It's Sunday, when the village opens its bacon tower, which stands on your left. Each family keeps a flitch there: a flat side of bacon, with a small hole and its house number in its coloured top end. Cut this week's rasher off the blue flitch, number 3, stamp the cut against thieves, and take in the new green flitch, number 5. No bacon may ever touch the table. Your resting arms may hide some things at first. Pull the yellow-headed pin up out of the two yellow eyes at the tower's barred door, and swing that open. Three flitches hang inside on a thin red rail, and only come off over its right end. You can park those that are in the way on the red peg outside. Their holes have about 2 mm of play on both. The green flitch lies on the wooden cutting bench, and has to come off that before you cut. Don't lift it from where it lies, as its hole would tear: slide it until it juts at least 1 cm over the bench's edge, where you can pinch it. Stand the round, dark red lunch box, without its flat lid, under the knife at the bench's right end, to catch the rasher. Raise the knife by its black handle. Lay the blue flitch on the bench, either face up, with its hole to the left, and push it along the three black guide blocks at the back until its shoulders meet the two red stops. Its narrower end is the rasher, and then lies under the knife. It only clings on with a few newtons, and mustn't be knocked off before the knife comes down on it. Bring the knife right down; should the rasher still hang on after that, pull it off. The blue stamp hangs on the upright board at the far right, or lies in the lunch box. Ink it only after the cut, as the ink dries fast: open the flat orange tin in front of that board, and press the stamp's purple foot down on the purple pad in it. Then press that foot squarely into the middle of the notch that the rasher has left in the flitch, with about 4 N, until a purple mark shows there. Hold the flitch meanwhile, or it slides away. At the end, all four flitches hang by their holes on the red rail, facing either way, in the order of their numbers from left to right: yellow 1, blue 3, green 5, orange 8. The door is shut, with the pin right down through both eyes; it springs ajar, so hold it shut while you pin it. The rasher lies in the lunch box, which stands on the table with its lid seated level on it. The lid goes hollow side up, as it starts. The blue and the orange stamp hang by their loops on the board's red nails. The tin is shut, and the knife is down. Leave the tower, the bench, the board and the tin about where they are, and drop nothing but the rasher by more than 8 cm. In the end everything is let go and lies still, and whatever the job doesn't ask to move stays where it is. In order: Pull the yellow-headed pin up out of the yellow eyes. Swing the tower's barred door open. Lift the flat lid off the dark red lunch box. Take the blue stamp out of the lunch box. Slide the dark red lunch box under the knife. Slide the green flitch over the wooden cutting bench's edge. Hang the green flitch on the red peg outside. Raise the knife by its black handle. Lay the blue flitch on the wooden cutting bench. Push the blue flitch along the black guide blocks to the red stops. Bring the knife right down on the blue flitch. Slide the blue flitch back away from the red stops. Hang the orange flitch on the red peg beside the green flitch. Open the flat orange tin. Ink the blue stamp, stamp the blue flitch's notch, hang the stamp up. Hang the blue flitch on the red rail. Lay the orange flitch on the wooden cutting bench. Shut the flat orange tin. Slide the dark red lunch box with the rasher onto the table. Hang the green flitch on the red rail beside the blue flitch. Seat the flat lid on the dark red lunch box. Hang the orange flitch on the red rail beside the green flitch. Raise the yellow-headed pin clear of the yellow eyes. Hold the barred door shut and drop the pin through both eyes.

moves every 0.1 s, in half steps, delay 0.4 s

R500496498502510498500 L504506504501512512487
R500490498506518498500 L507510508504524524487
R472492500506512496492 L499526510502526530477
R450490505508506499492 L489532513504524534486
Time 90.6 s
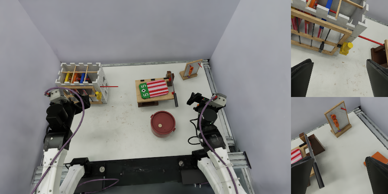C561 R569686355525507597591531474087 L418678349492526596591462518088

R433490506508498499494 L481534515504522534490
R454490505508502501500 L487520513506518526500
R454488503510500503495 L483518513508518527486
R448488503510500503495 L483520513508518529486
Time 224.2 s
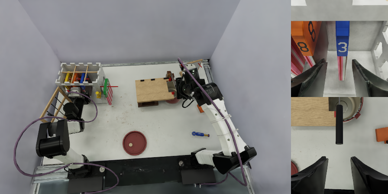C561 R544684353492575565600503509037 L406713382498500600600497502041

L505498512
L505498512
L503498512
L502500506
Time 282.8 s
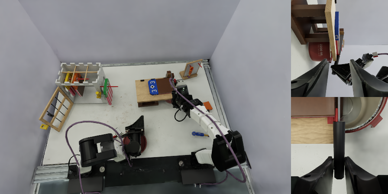C561 R543726362491574566599503510016 L494712336494500600497400499034

R496498498
R496498496
R501498486494500500500
R506496474492500497500
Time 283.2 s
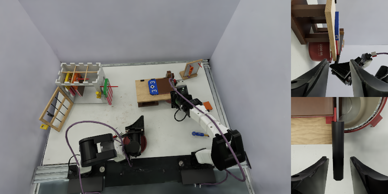C561 R544727362492575566600502509035 L494712336494500600497400499034

R506484466492500497500
R505468460
R500452472502500502500
R493442484510498505500
R492452495510500505500
R492464499508500505500
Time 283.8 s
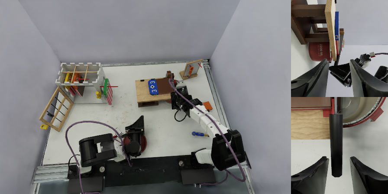C561 R545728358494578562600501509035 L494712336494500600497400499034

R492472499506500504500
R494474500504500504500
R494474502504500504500
R494474502506500504500
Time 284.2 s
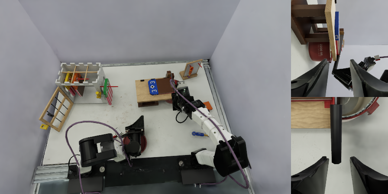C561 R545724356493577564599501510035 L494712336494500600497400499034

R492476501506500504500
R494484500
R496492500
hold
hold
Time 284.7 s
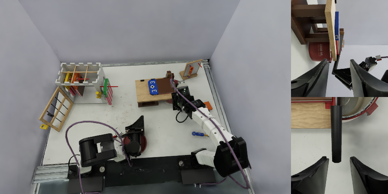C561 R545722357492576565599501510035 L494712336494500600497400499034

hold
hold
hold
hold
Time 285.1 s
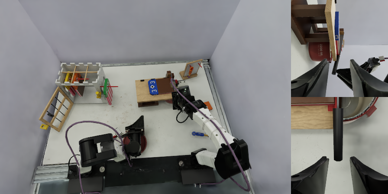C561 R545721357492575566599502510035 L494712336494500600497400499034

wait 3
R498502506492496499500
R497500512484494497500
R497490540480494497500
R502484558478496495500
R511488553482498495500
R513486553482498495500
R511486551480496495500
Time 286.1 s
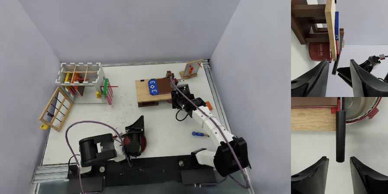C561 R542719359490577563599504511035 L494712336494500600497400499034

R509488543482496495500
R511492547482496493500
R513494541480496493500
R512488557482496493500
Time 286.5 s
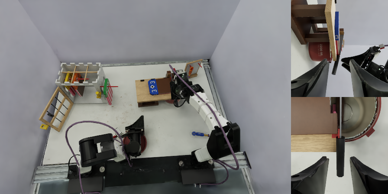C561 R542714371491581558599504510035 L494712336494500600497400499034

R512490563482496495500
R511502555490498495500
R509510545496498498500
R508516533500498498500
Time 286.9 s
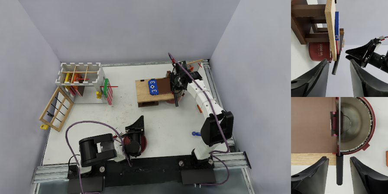C561 R541709382491583555599504510035 L494712336494500600497400499034

R508510533504496498500
R508506535506498498500
R509512523502498498500
R511518515
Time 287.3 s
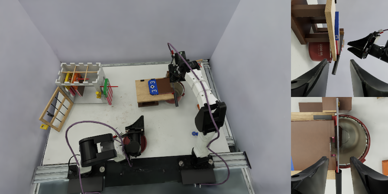C561 R541708391491584553599504509035 L494712336494500600497400499034

R512522507498498496500
R514524503496498496500
R514530497494498496500
R512536493492496495500
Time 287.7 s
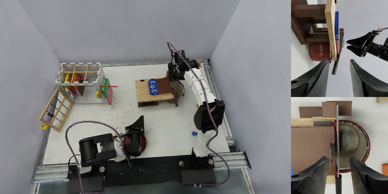C561 R541709393491584554599504509035 L494712336494500600497400499034

R514536493492496495500
R514534495492496495500
R512526499496498496500
R512524499
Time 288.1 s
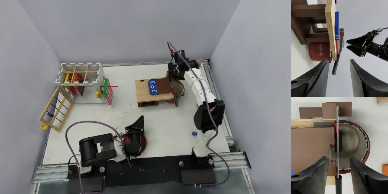C561 R541709393491584554599504509035 L494712336494500600497400499034

R512524499
R512524499
R510518501
R508510503
R504504502
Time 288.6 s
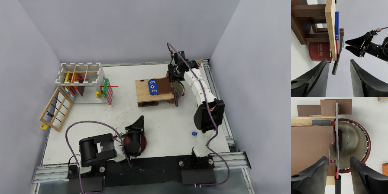C561 R541711392492585553599504509035 L494712336494500600497400499034

R500504502
R500504500
hold
hold
